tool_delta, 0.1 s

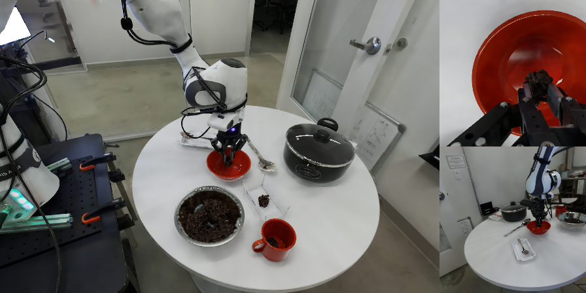R 45 578 632, 0 100 -2, 97 0 24, 23. Camera 658, 2 64 77, 100 -3 0

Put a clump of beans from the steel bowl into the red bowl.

R503506526500502500477
